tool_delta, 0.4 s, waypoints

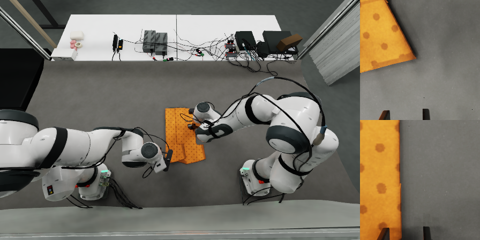R 138 1035 365, 1 100 -1, 100 -1 6, 34. L -131 980 135, -3 100 2, -24 1 -97, 33. Camera 1060, 2 92 39, 100 -2 0

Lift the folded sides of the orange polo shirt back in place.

R507492507501501500467 L497517496498504490501
